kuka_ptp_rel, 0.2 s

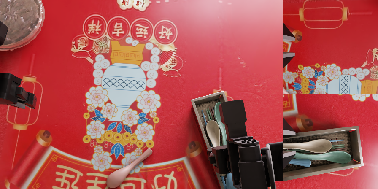R joints -47 -66 89 -134 -112 22 -66, 247 -174 75, 24 5 -97, 22 -97 0, 29. L joints -52 80 -65 -108 143 59 48, 319 302 162, 0 -25 -97, 0 -97 25, 21. Camera 151 17 851, 29 2 -96, 7 -100 0

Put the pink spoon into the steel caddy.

R: PTP_REL {A1 4.59, A2 10.23, A3 -1.02, A4 0.20, A5 -4.66, A6 -16.52, A7 -12.57}
R: GRIP(30.0)
L: GRIP(22.0)
